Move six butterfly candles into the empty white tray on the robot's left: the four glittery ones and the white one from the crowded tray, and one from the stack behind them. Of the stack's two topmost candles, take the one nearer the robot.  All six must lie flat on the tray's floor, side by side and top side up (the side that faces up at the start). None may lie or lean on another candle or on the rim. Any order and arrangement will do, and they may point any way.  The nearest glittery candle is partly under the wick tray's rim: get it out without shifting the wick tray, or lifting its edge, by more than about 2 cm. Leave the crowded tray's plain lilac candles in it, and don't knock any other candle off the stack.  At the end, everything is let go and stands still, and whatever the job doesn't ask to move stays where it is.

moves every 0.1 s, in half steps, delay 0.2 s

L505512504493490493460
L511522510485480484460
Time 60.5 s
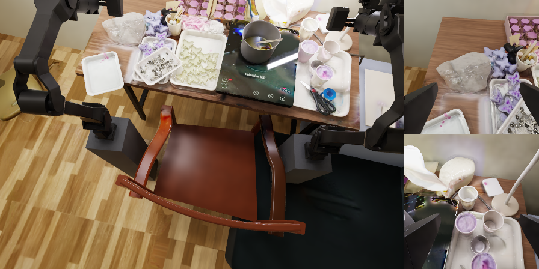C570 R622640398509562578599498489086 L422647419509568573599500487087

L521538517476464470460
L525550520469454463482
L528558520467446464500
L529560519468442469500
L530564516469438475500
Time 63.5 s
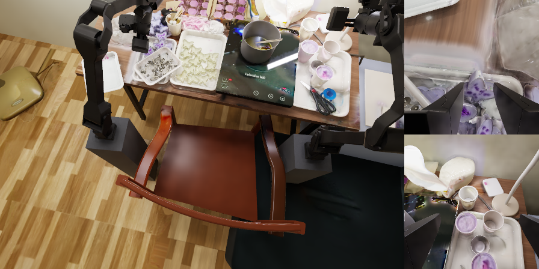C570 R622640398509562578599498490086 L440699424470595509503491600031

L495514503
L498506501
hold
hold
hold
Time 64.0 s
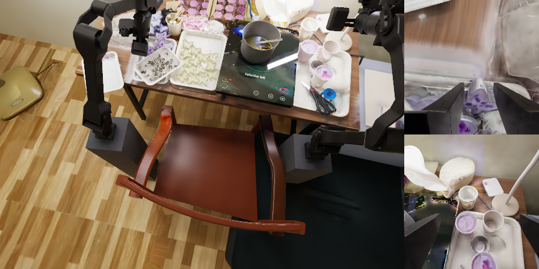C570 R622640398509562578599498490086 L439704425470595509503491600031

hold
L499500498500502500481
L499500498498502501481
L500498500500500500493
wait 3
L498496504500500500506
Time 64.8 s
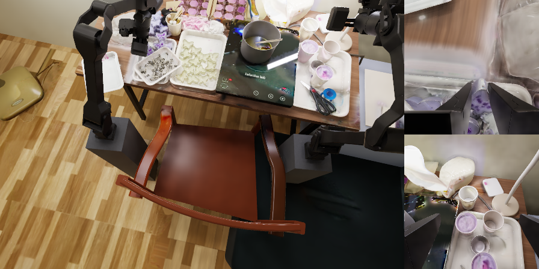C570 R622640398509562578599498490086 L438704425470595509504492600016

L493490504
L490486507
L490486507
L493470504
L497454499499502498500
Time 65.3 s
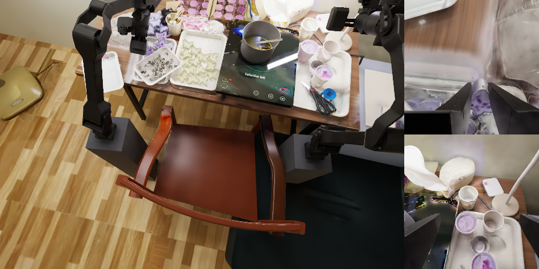C570 R622640398509562578599498490086 L437702425470595509503492600016

L474452479495512484500
L451458458489520472500
L432478444481532457500
L431492438477540446500
L426504431476544442500
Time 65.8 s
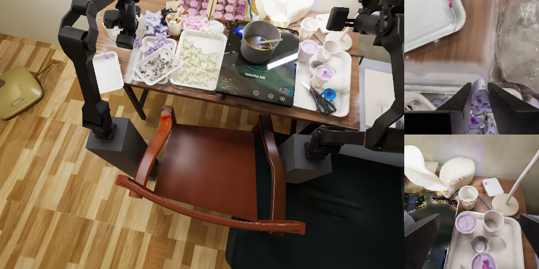C570 R622640398509562578599498490086 L430692421484598506512496599016

L426508431478544440500
L423522431483532459500
L424532435490520473500
L438536450494508487500
L453534461496504491500
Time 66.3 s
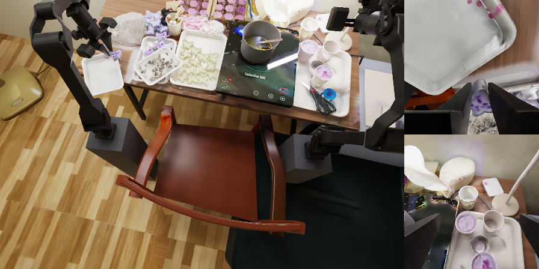C570 R622640398509562578599498490086 L411694404527595486542502591016

L478520481
L493508493
hold
hold
hold
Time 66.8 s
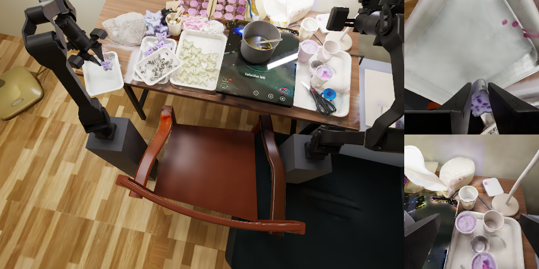C570 R622640398509562578599498490086 L403700398531594484546500589016

hold
L499516498501494502500
L499534496503490501500
L501544497503492501500
L500542500
L500530500
L498520501
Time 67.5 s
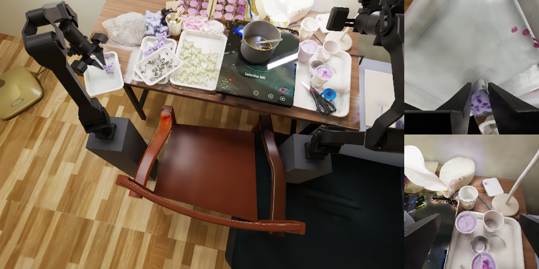C570 R622640398509562578599498490086 L403705397532594487541499591016

L498510501
hold
hold
hold
L500500500500500500514
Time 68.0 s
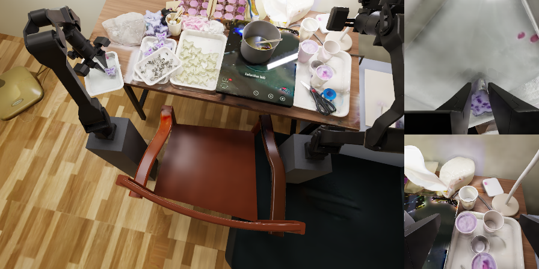C570 R622640398509562578599498490086 L403709397532594487541499591016

L500500500500500500511
L499500498500498500505
hold
hold
hold
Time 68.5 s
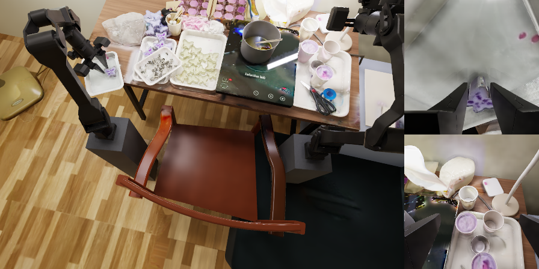C570 R622640398509562578599498490086 L403709397532594487541499591025

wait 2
L500484500
L501470502
L509446503503504501500
L516430506505506504500
L542426520514512510500
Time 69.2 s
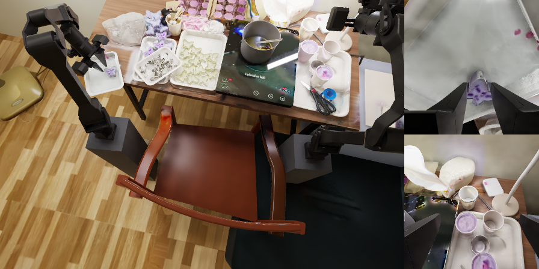C570 R622640398509562578599498490086 L403705397531594487541499591025

L563434530523516516500
L585460538533524524500
L592482542538530528500
L596496545541534530500
L596500545541532530500
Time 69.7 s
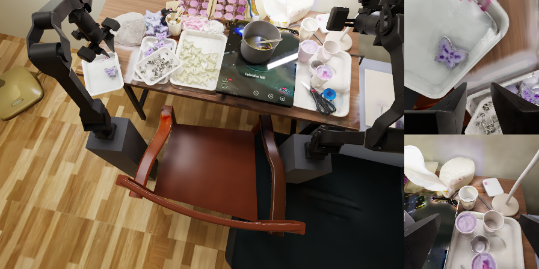C570 R622640398509562578599498490086 L418691404518598501554490583025

L595506543531522522500
L594510541519514514500
L575512534510508508500
L560512525508506504500
L528508513
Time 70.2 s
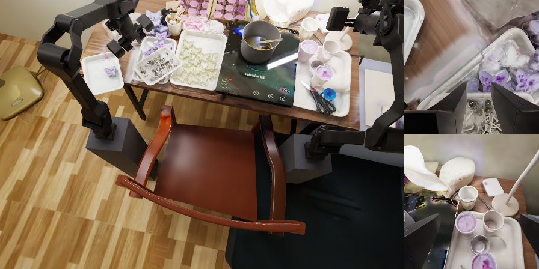C570 R622640398509562578599498490086 L441692414501597525573482566025

L509502503
hold
hold
hold
hold
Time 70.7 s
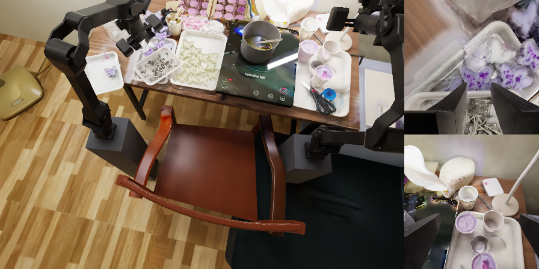C570 R622640398509562578599498490086 L446694417500596527575482564025

L499512506499500498532
L499526510498500497532
L499534510495498496518
L499536510495500496500
L501536509
L501538509
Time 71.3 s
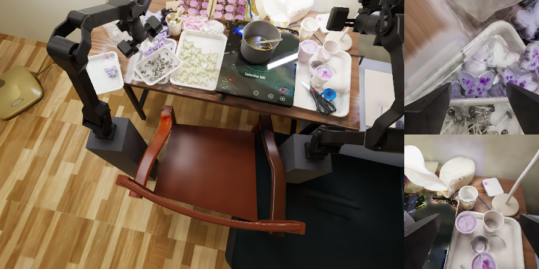C570 R622640398509562578599498490086 L446697418502597526574481565058

L503534508
L502528506
L499516503
L499508498
hold
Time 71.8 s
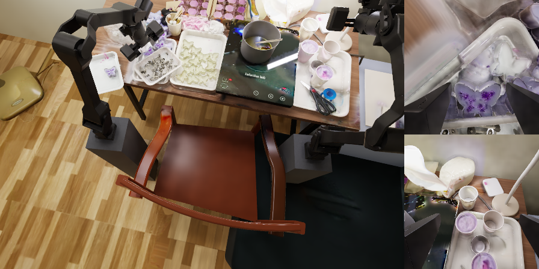C570 R622640398509562578599498490086 L446706421503597525574481565058

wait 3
L502502499499500498482
L501500502499500498482
L500500500500500500494
L500500500500500500495
L498500501500498500495
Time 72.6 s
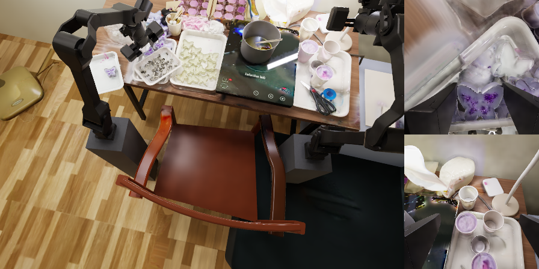C570 R622640398509562578599498490086 L446706420503597525574481565045

L500500500500500500495
L498498504500500500505
L494496509
L492492513
L491492515
L495476511
L499458503
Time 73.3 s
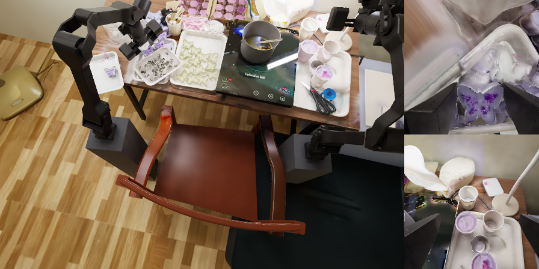C570 R622640398509562578599498490086 L445705422503597525574481565045

L477444494499506503500
L452436489498512504500
L416458481493528512500
L399482473492544517500
L391504469492550520500
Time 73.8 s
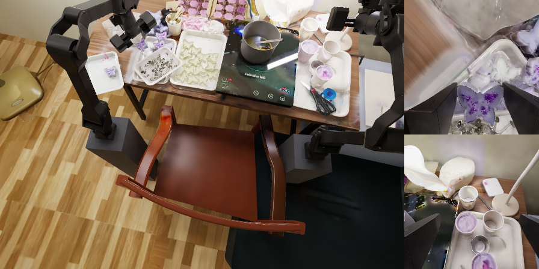C570 R622640398509562578599498490086 L438694422502597523578484561045

L390508471490546518500
L395520471492532513500
L398524471496522508500
L418526477499512506500
L440524485499508503500
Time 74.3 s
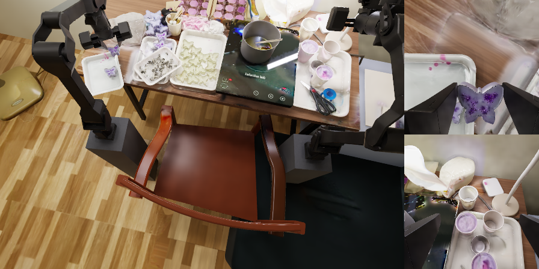C570 R622640398509562578599498490086 L411696414497599516595498530045

L471514493
L492504498
hold
hold
hold
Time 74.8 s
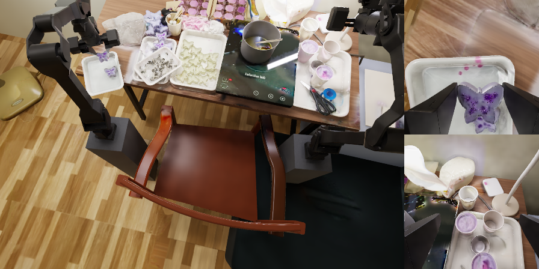C570 R622640398509562578599498490086 L401699412497599515597500525045

hold
L501518502
L503536501498502501500
L503546501
L501544502
L500534500
L500522500
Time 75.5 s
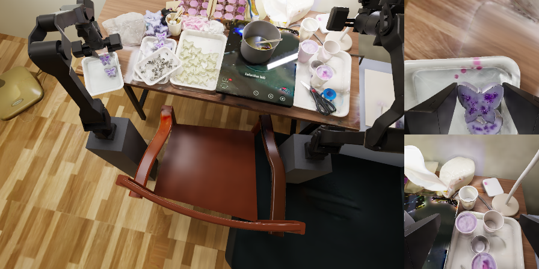C570 R622640398509562578599498490086 L402706412497599515597500525045

L498510501
L498504501
hold
hold
L500502500497500499514
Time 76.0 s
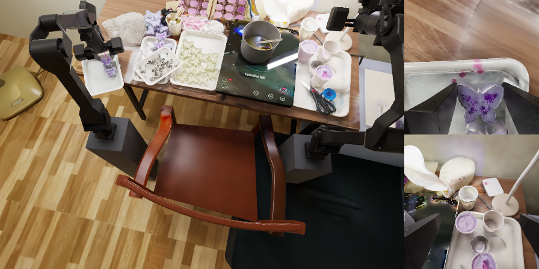C570 R622640398509562578599498490086 L402710412497599515597500525045

L500502500500500500510
hold
hold
hold
hold
hold
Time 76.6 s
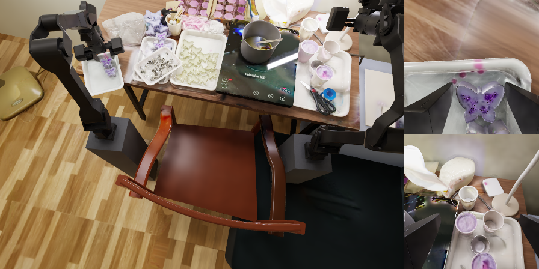C570 R622640398509562578599498490086 L402710412497599514597500525054

hold
L500484500
L500466500
L508438504
L518422505
L550420518503502501500
L575430527503504501500
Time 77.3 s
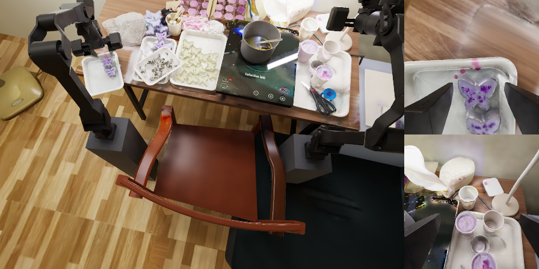C570 R622640398509562578599498490086 L403702412497599515597500524054

L597458535504504499500
L605482536506504501500
L611496537506504501500
L611498537506504501500
L609500539506504501500
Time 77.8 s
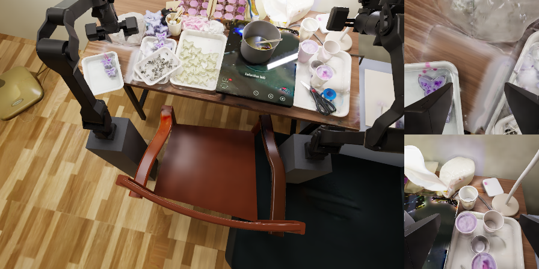C570 R622640398509562578599498490086 L424690420496598518598500521054

L609502539504504502500
L608508537503504501500
L608510537
L586512530
L565512522
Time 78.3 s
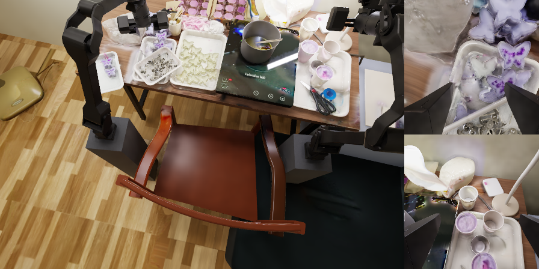C570 R622640398509562578599498490086 L451691429495598522599501517054

L532508512
L511502505
hold
hold
hold
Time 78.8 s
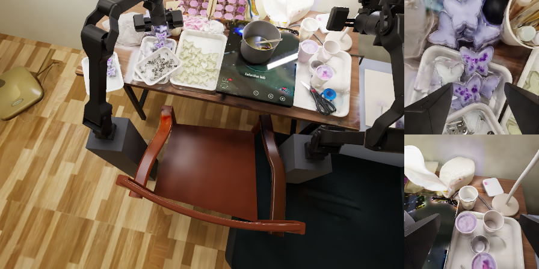C570 R622640398509562578599498490086 L462693433495597522599501517054

hold
L499524506501500502490
L499542513503498501490
L499552513
L499548510
L498536508
L499528506
L499516503
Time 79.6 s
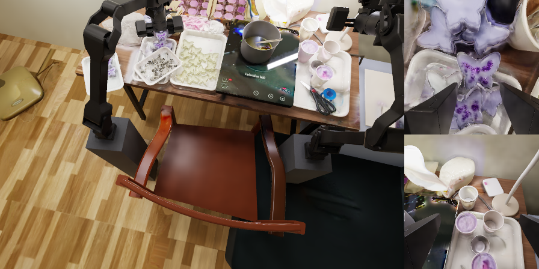C570 R622640398509562578599498490086 L462703435495597523598501518045

L501506502
hold
hold
hold
hold
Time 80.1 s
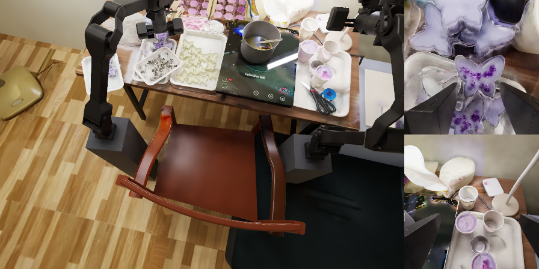C570 R622640398509562578599498490086 L461705436495597523598501518045

L502500499500500500479
L502500499500498500479
L499500498500498500492
L500500500500500500495
L499502498498500501495
L500500500500500500495
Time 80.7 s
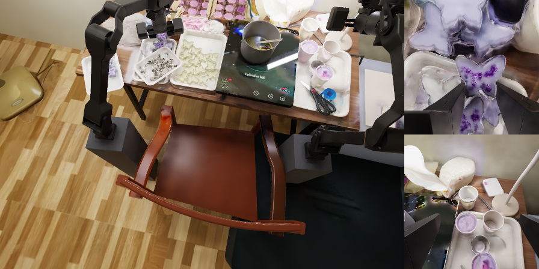C570 R622640398509562578599498490086 L461705436495597523598501519029

L499496503500500500505
L499494506
L501474504
L498460501
L471452485500498500500
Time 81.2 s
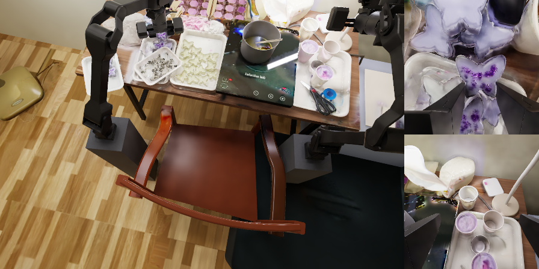C570 R622640398509562578599498490086 L461704437494597522598501519029

L442450473502496499500
L416468459500494500500
L407486453500492500500
L402498449500492500500
L402500449
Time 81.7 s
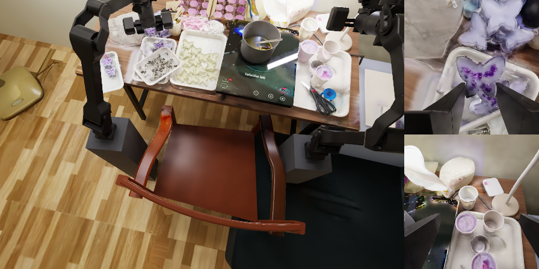C570 R622640398509562578599498490086 L452695432494597522598501521029

L402500452502496499500
L402500452502494499500
L402502452
L401500450500494500500
L402504449500494500500
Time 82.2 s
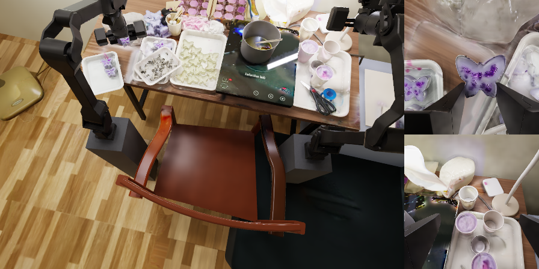C570 R622640398509562578599498490086 L424695418493597522596501527029

L402504449500492500500
L404512453
L405520454
L426524464
L445520474502498499500
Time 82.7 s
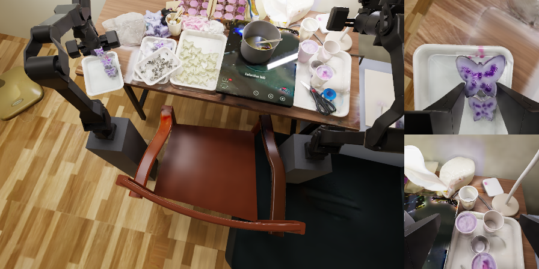C570 R622640398509562578599498490086 L400697406492597522595500532029

L475510488
L491504497
hold
hold
hold
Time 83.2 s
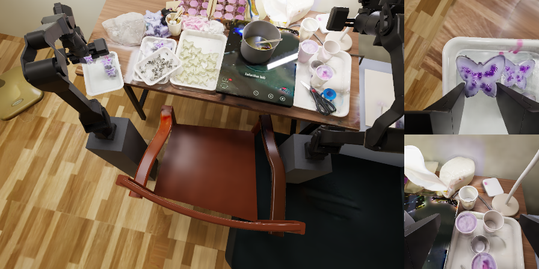C570 R622640398509562578599498490086 L391700401493597522595499532029

hold
L498516501502502503500
L496532501503502505500
L497540499
L500538500
L502528499
L500520500
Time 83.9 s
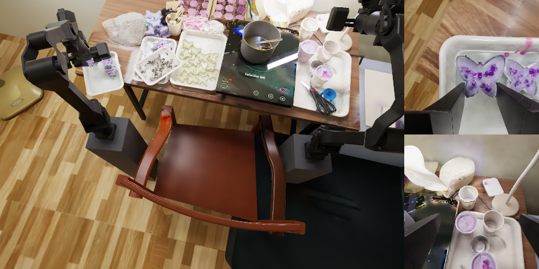C570 R622640398509562578599498490086 L390706402492597524595500532029

L500510500
L499504498
hold
hold
hold
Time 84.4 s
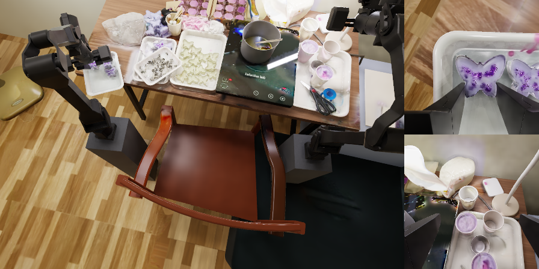C570 R622640398509562578599498490086 L390709401492597524595500532029

hold
L500500500500500500514
L500500500500500500510
L500500500500500500505
hold
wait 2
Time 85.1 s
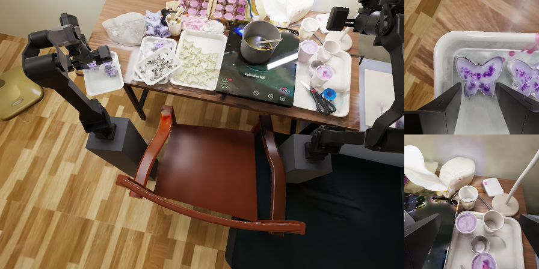C570 R622640398509562578599498490086 L390709401492597524595500532036

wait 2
L500484500
L502470499
L509442503
L520424508499498498500
L548422521497496499500
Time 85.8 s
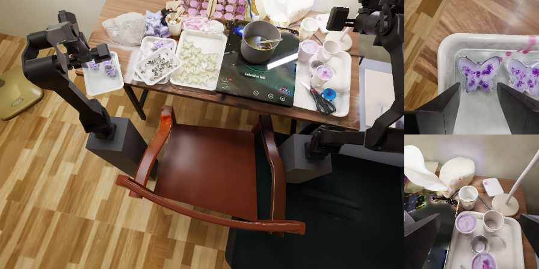C570 R622640398509562578599498490086 L391705401492597524595500532038

L572432529497494499500
L593460537496492498500
L602484539495490496500
L606498541494490499500
L607500542496492498500
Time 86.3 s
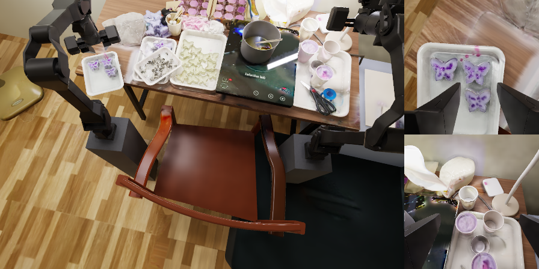C570 R622640398509562578599498490086 L407690408492597521593500536038

L605498544496492498500
L606500541496492498500
L606500541496492498500
L606502541494492499500
L604506542496492498500
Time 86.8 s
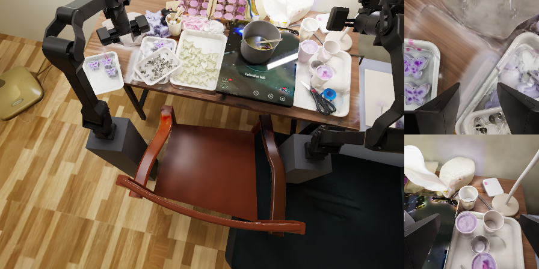C570 R622640398509562578599498490086 L430690417491598516591501542038

L603510540497494499500
L581514533
L562512526
L530506514
L511502505
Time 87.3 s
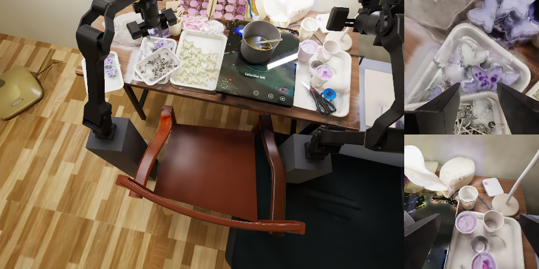C570 R622640398509562578599498490086 L456692426491599513588502547038

hold
hold
hold
hold
L499512503499500498522
L495526503499500498522
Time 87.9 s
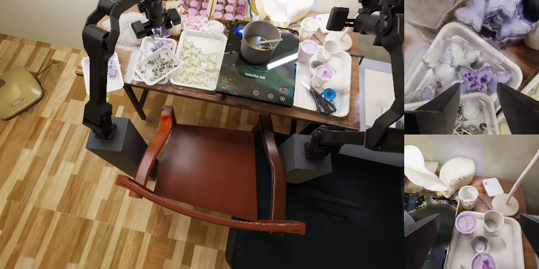C570 R622640398509562578599498490086 L459694428491599513588502547038

L494534506500500500511
L494538506
L499534506
L498532504
L498526504
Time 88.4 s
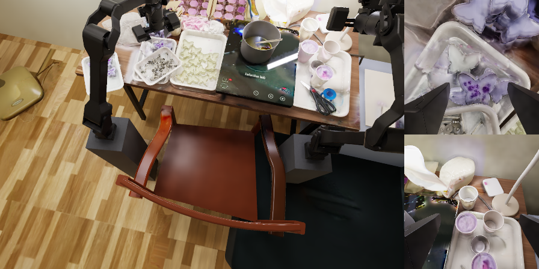C570 R622640398509562578599498490086 L458699429491599513588502547061

L498524504
L498514501
L500506500
hold
hold
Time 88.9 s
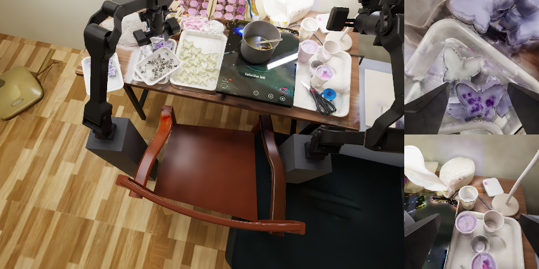C570 R622640398509562578599498490086 L458706430491599513588502547061

L502500499499500498479
L500498500499500498479
L500500500500500500491
hold
L502500499500500500495
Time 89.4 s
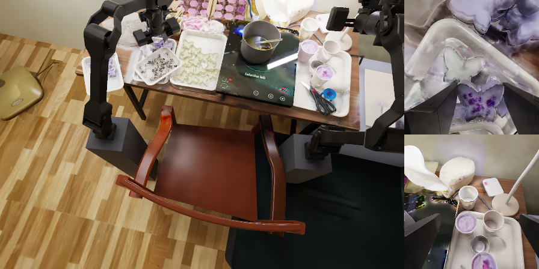C570 R622640398509562578599498490086 L458706430491599512588502547045

L500500500500500500495
L497498502500500500506
L493496504
L490494507
L490496507
L494478506
